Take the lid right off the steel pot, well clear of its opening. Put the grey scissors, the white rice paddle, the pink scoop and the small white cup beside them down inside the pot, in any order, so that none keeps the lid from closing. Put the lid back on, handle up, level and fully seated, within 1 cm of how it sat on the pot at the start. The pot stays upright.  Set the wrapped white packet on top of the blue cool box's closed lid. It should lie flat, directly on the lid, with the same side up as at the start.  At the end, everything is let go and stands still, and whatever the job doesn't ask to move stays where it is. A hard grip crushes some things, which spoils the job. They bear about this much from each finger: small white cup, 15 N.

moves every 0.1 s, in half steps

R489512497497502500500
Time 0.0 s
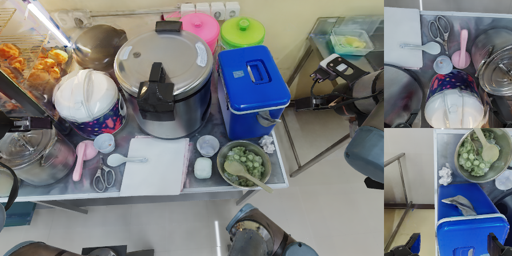C561 R582618328496587549400499494087 L395619314495588547400499493088

R476522496494504500500
R449552490487510499500
R423576485482514499500
R395604480474520498500
R373626477470524497500
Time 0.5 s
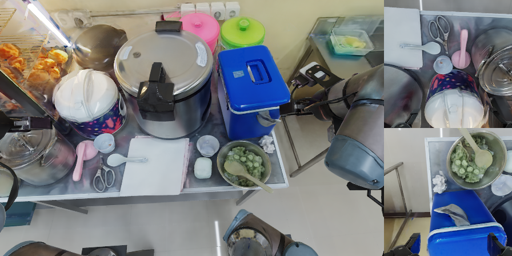C561 R574627327499591542400499499087 L395619314495588547400499493088

R358642473466526495500
R349650470463528495500
R345654469463530495500
R343656468463530495500
R343658468463530495500
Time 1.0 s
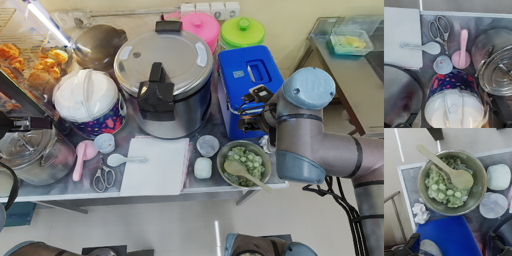C561 R551649323505597524401501514087 L395619314495588547400499493088

R342658466462530494500
R342658466462530494500
R342658466462530494500
R346654467463528495500
R351650469463528495500
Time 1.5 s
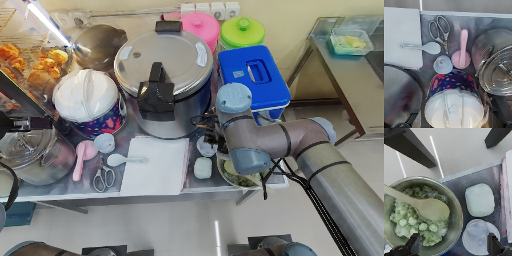C561 R528672318509600503404508528087 L395619314495588547400499493088

R366630473469526495500
R380616475472522498500
R408590481477518498500
R427570486483514498500
R452546493490508499500
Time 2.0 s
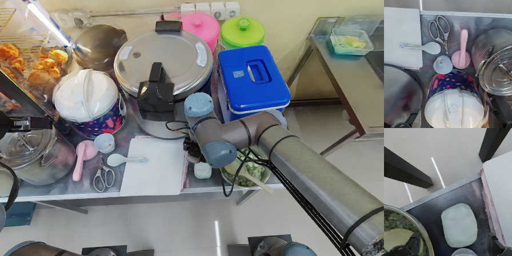C561 R512689314510599488408514537087 L395619314495588547400499493088

R470528497494506500500
R483514498
R492506500
R494502500
hold
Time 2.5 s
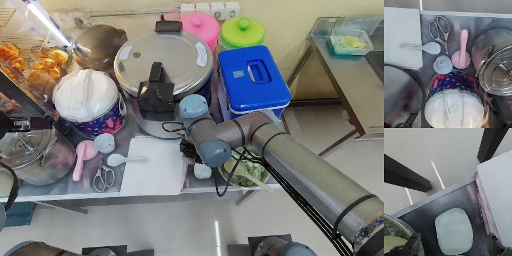C561 R509691314510599486409514539087 L395619314495588547400499493088

hold
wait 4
R501514501500490500500
R500530503500482500500
R501564501499472501500
R503596497499464501500
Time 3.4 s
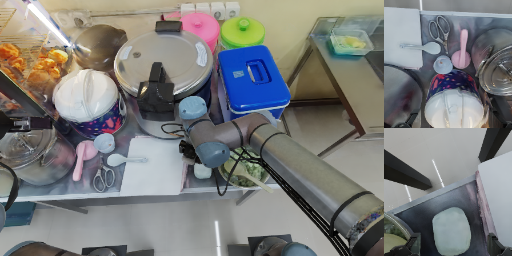C561 R508694315510599487407514533087 L395619314495588547400499493088

R507608493499470501500
R508612488499480501500
R510596487500488500500
R508578488
R508552491500498500460
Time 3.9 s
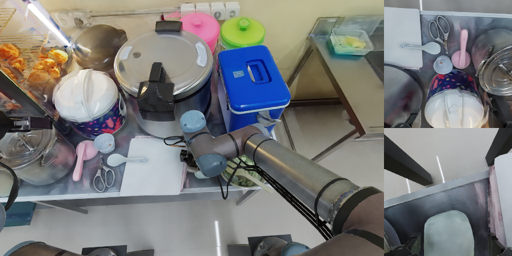C561 R509709314510599488404513523087 L395619314495588547400499493088

R505532494500498500460
R504518496500500500460
R503508497
R503504497500500500460
R503504497499500499460
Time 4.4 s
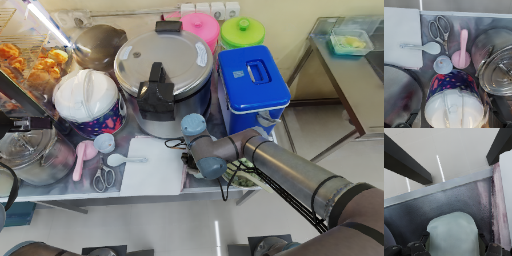C561 R509711313510599488404513523062 L395619314495588547400499493088

R507498493499500499460
R507498493499500499460
R507498493499500499460
R505498494
R504500496
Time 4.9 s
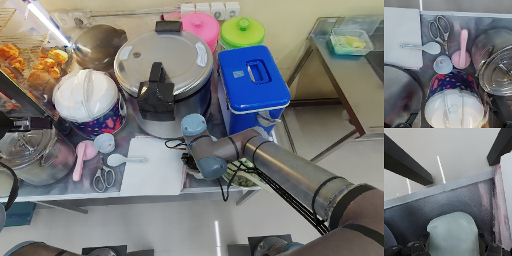C561 R510711313511599488404513523062 L395619314495588547400499493088

R504500496
R503500497
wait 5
R499482504
R497464506
R496418507
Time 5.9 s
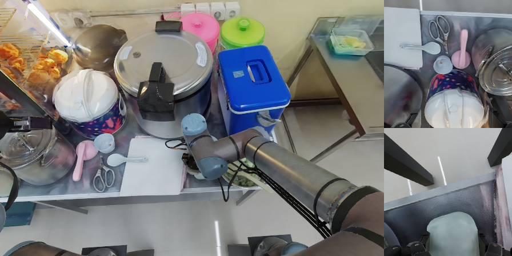C561 R510710312511599487404514523062 L395619314495588547400499493088

R496378510501498501490
R506336505503494500490
R516306498504492498490
R528286496504488498490
R538274495504488496490
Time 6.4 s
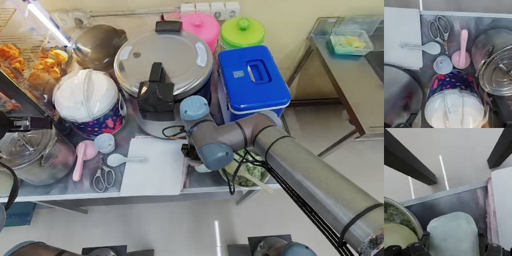C561 R511686313512599489403514520062 L395619314495588547400499493088

R550272506504486496490
R557270515504486496490
R568278539504486496490
R575286560504486496490
R586310592504486496490
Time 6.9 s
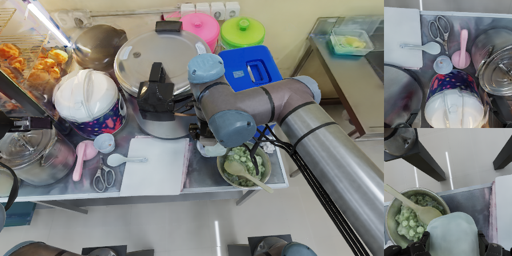C561 R520653317515599492402516513062 L395619314495588547400499493088

R595330620504486496490
R602368651504486496490
R605400674503486497490
R604438687503486497490
R602466695503486497490
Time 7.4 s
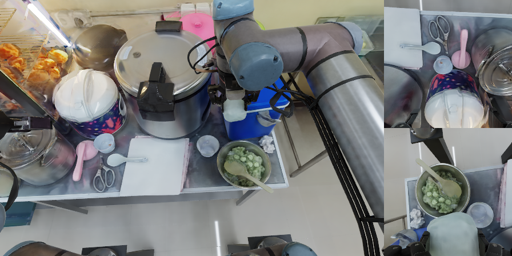C561 R535634339517598495402518506062 L395619314495588547400499493088

R588490680503486497490
R578504665503488497490
R560510631503490497490
R547512602503494497490
R530510567
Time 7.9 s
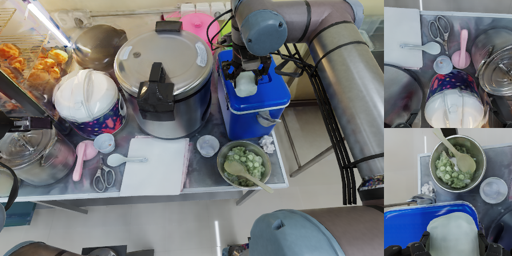C561 R546634362519598497402519501062 L395619314495588547400499493088

R518508542
R511504524
R505502513
R502500507
R500500506
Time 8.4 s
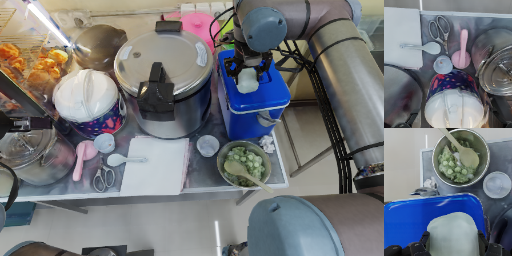C561 R547634365519598497402519500062 L395619314495588547400499493088

R499500504
hold
hold
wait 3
R501518496501502501490
R501538493501506501490
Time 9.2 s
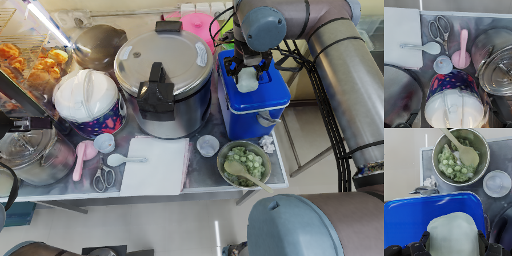C561 R547635366519598498402519501062 L395619314495588547400499493088

R503550491501506501490
R504554493
R503542494500504500525
R503530497499502501525
R503518497499502501525
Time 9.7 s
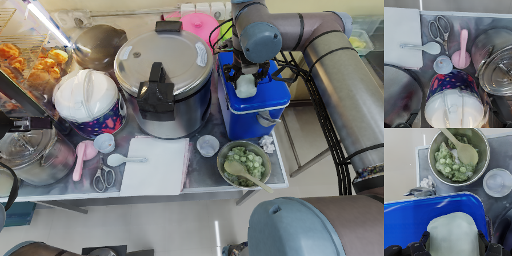C561 R548641365519598497402519503062 L395619314495588547400499493088

R503510497499500501525
R501506499500500500525
R500504497500500500511
hold
hold
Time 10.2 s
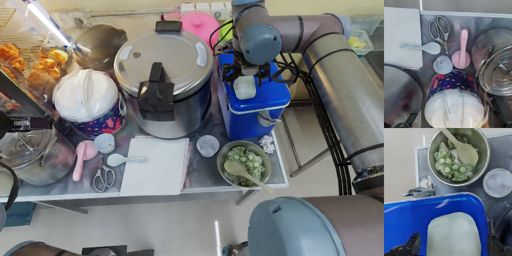C561 R548643365519598497402519503087 L395619314495588547400499493088

hold
hold
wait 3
R497482500 L489506497499512501460
R494466500 L474510495496524504460
R494426492 L447524489492554509460
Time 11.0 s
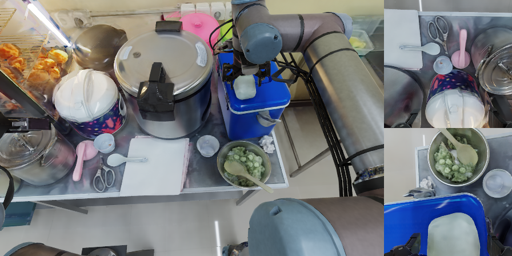C561 R547641365519598497402519503087 L394620314497588547400498497082

R495394485 L422538484488580516490
R501380473 L399550482484604520460
R501402476 L409542486486590517474
R505404469 L396546487485604519487
R505432477 L416538490489582514489
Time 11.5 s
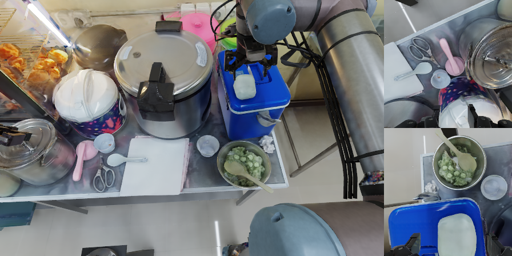C561 R547626362519598497402519503087 L382626312508592538409491541037

R506442479 L401546497485598516500
R508450480 L388554504484614517500
R505464486 L373564520479632522500
R504476490 L362572532478646523500
R503486494 L359576551477656528500
